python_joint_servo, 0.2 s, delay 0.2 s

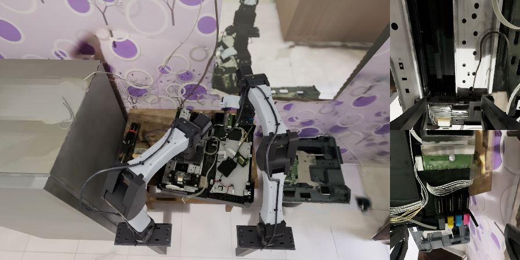R joints 11 125 126 -79 7 -71, 461 -164 161, 22 -9 -97, 96 -14 23, 97. L joints -36 93 78 -73 -4 -26, 246 68 137, 7 4 -100, -17 -98 -5, 56. Camera -136 25 965, 53 2 -84, 3 -100 -1
right.servo_j([0.191, 2.189, 2.200, -1.382, 0.130, -1.246])
right.gripper.move(0.097)
left.servo_j([-0.622, 1.616, 1.365, -1.278, -0.072, -0.449])
left.gripper.move(0.056)

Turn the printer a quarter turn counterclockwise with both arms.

right.servo_j([0.217, 1.870, 1.886, -1.244, 0.149, -1.218])
right.gripper.move(0.098)
left.servo_j([-0.697, 1.515, 1.481, -1.363, -0.181, -0.535])
left.gripper.move(0.098)
